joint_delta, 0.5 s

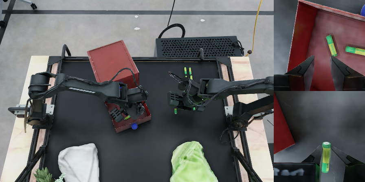R joints -15 74 35 -24 -7 76, 56 -180 74, 0 47 -88, -1 -88 -47, 9. L joints 5 114 81 -37 -7 58, 55 16 74, 14 -33 -93, -59 73 -35, 21. Camera -309 -5 1037, 42 1 -91, 1 -100 -1

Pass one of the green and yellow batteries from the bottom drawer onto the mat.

R509520525393529494491 L506560592389509415499
